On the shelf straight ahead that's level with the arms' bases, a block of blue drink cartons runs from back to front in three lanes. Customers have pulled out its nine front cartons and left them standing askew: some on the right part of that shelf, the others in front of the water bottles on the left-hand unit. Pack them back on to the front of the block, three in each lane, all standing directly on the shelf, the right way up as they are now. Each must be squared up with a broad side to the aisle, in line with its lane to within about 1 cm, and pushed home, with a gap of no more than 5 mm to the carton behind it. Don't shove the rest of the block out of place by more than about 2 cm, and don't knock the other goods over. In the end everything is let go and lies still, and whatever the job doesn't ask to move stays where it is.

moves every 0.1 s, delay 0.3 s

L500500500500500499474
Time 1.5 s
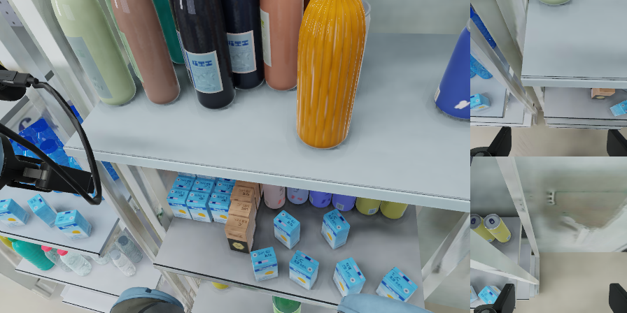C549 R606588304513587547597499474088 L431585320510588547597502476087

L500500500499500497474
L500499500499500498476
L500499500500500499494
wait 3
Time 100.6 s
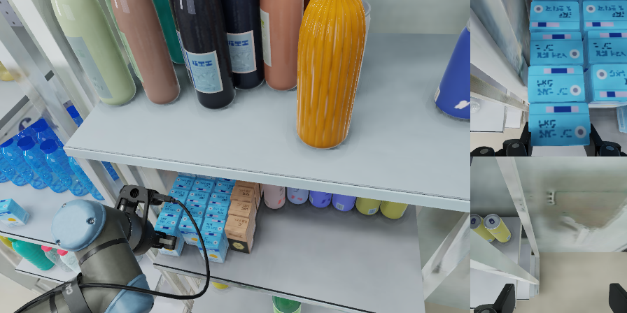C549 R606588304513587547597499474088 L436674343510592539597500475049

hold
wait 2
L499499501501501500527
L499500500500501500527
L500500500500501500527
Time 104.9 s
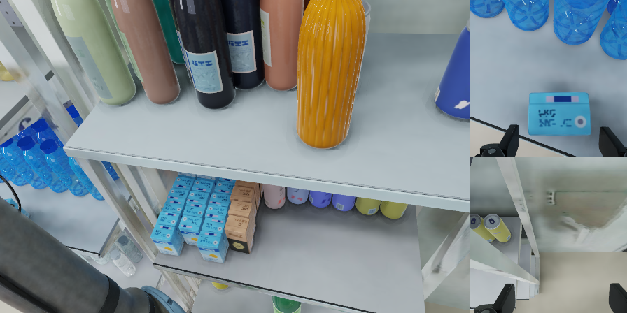C549 R606588304513587547597499474088 L320676369498591541600500505076

hold
L499500500500500500460
L500500500500500500460
L500500500500500500460
L500500500500500500460
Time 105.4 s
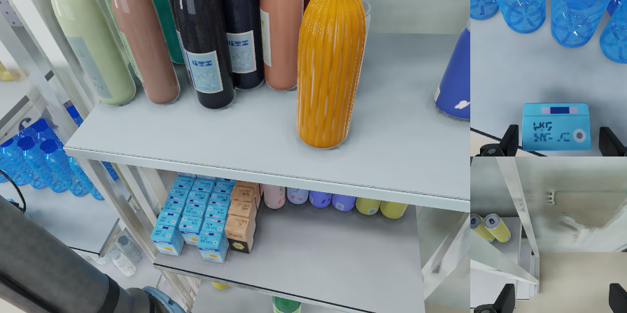C549 R606588304513587547597499474088 L320677370498591541600500505074

L500500500500500500460
L500500500500500500460
L500495500500500499460
L500489500
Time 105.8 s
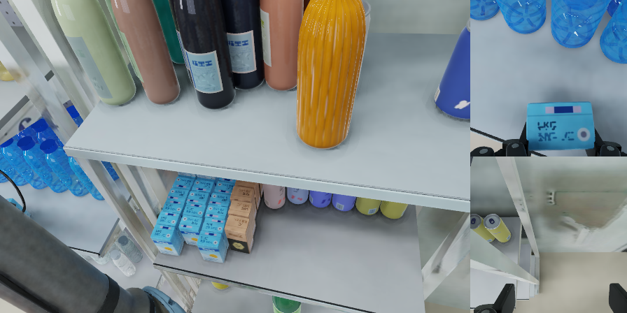C549 R606588304513587547597499474088 L320677370498591541600500505050

L500489500
L500494500
hold
hold
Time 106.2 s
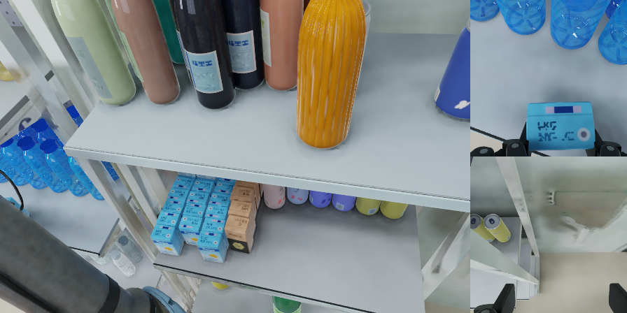C549 R606588304513587547597499474088 L321675370499591540600499505050

hold
L506497497
L522491490500501501490
L547483479500503501490
L571479468500506500490
L591481459500507500490
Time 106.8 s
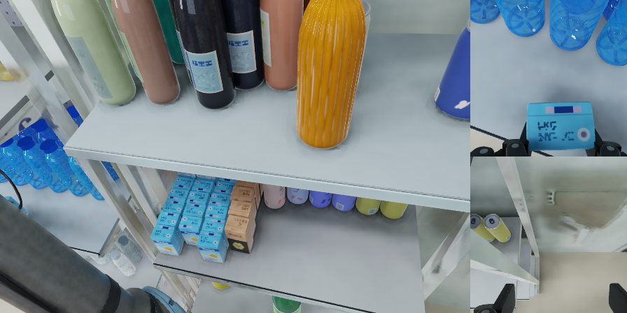C549 R606588304513587547597499474088 L322674369499591540600499505050

L604488453500508500490
L610497450500508500490
L608508450500508500490
L601517453500507500490
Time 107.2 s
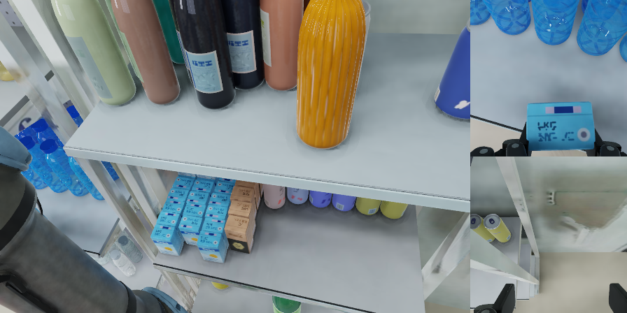C549 R606588304513587547597499474088 L348668358501591540600500498050

L586523459500506500490
L567522468500505500490
L542516480500504500490
L519508492
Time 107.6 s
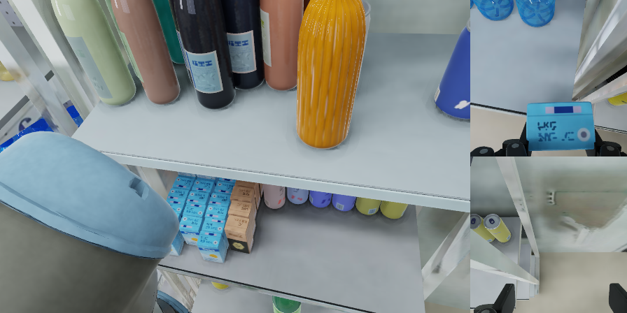C549 R606588304513587547597499474088 L386671340504591540599500489050

L505503499
hold
hold
hold
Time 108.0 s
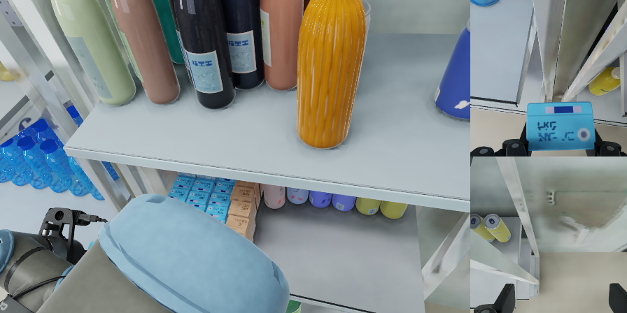C549 R606588304513587547597499474088 L400676334506591540599500485050

L508500500
L526498501499501500490
L551497501499503500490
L572497497499505500490
L582498491500506500490
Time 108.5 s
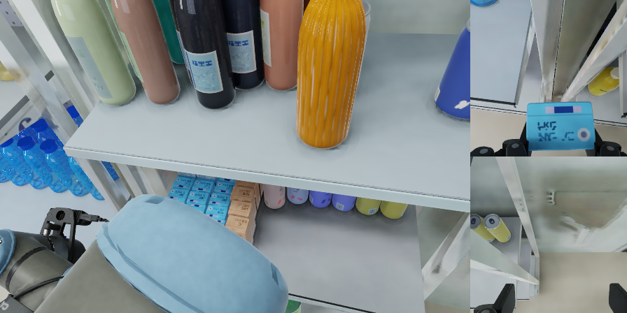C549 R606588304513587547597499474088 L402676334506591540599500485050

L582499483500505500490
L573501479500505500490
L558502478500504500490
L537502484
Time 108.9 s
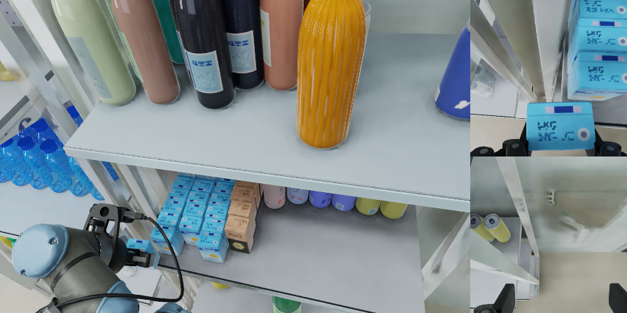C549 R606588304513587547597499474088 L427675333509592539598500479050

L516501492
L504501498
hold
hold
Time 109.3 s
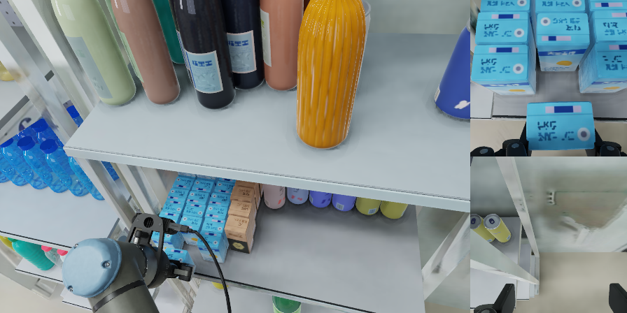C549 R606588304513587547597499474088 L446675326511592539597500475050

hold
hold
L500501502
L501502505
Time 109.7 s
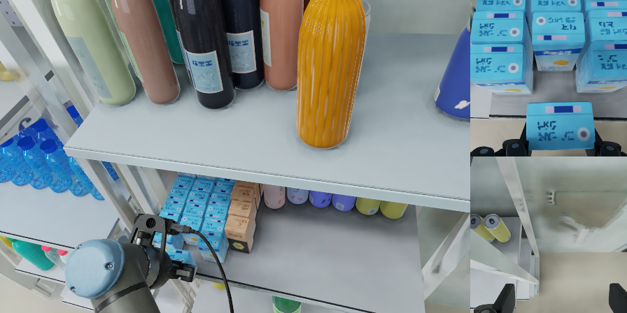C549 R606588304513587547597499474088 L446675326510592539597500475050

L502502507500501500490
L502501507
L501500506
L501500506
L501500505
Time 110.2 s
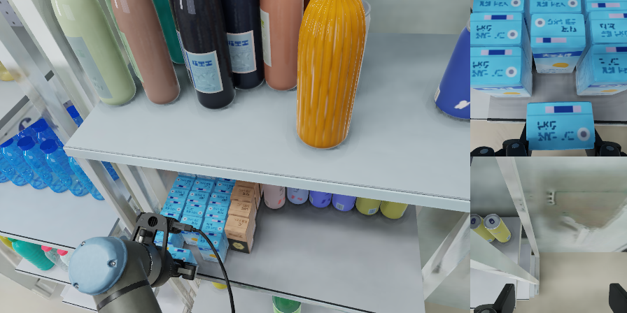C549 R606588304513587547597499474088 L447676328511592538597500474050

L501500505
L500500504
L500499504
L500499504
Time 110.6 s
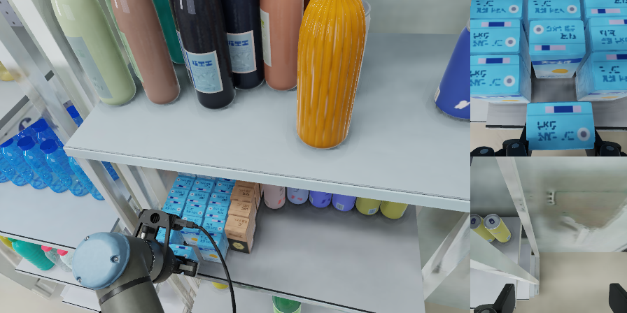C549 R606588304513587547597499474088 L447676329511592538597500474050

L500499504
L500499504
L500499504
L501499504
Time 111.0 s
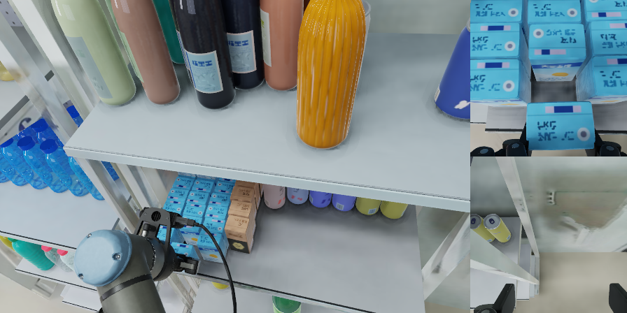C549 R606588304513587547597499474088 L448677331511592538597500474050

L501499503
L500499503
L500499503
L500500503
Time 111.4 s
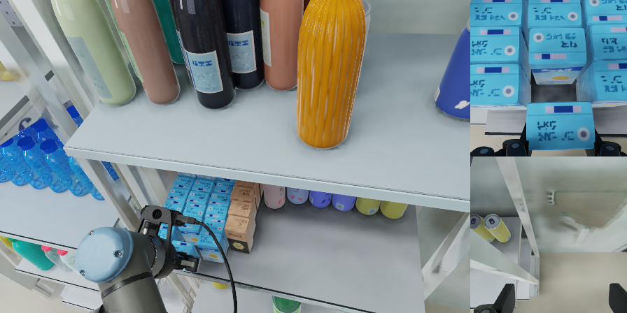C549 R606588304513587547597499474088 L448677331511592538597500474050

L500500503
L500500503
L500500503
L500499502
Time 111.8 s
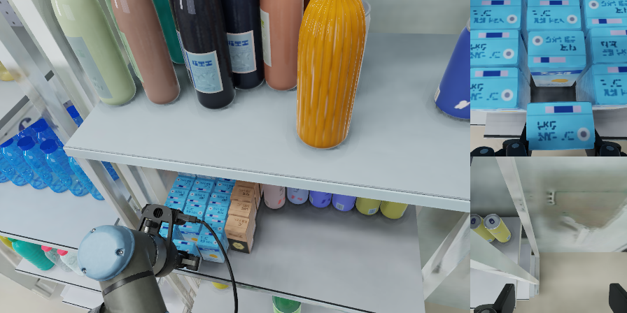C549 R606588304513587547597499474088 L448677332511592538597500474050

hold
hold
hold
hold
